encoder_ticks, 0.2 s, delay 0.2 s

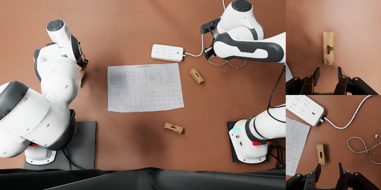R joints 17 -15 12 -151 4 136 0, 365 -334 188, 0 -1 -100, 44 -90 1, 44. L joints 57 -43 -92 -151 -66 130 -144, 357 363 82, 0 0 -100, 29 96 0, 44. Camera -165 29 1102, 33 -1 -94, -1 -100 1
2241,1880,2180,335,2089,3593,2044,44,2696,1559,1001,331,1299,3525,412,44

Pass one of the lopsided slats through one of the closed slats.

2266,1942,2213,298,2099,3697,2072,45,2693,1559,1002,330,1299,3525,411,45
